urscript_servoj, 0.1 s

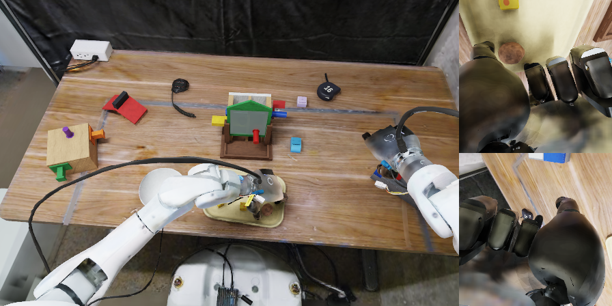R joints -106 -68 40 -148 -55 -12 42, 438 -325 239, 28 -22 -93, -96 -15 -26, 34, tips 3 -135 244, 3 -178 244, 13 -139 144, 30 -147 140, 45 -146 122. L joints 45 28 41 -114 65 -24 -48, 381 -73 32, 0 0 -100, 69 -72 0, 55, tips -45 127 241, -46 192 241, -17 145 149, 0 151 138, 18 158 128. Camera 38 19 900, 52 2 -86, 4 -100 0
servoj([-1.8454, -1.1942, 0.6905, -2.5835, -0.9575, -0.2030, 0.7342]) # right
rq_move(163) # right
set_thumb([0.003, -0.135, 0.244]) # right
set_index([0.003, -0.178, 0.244]) # right
set_middle([0.013, -0.139, 0.144]) # right
set_ring([0.030, -0.147, 0.140]) # right
set_little([0.045, -0.146, 0.122]) # right
servoj([0.7849, 0.4866, 0.7130, -1.9914, 1.1340, -0.4244, -0.8425]) # left
rq_move(107) # left
set_thumb([-0.045, 0.127, 0.241]) # left
set_index([-0.046, 0.192, 0.241]) # left
set_middle([-0.017, 0.145, 0.149]) # left
set_ring([0.000, 0.151, 0.138]) # left
set_little([0.018, 0.158, 0.128]) # left

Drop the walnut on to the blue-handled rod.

rq_move(158) # right
servoj([0.7860, 0.4866, 0.7176, -1.9754, 1.1422, -0.4272, -0.8279]) # left
rq_move(100) # left
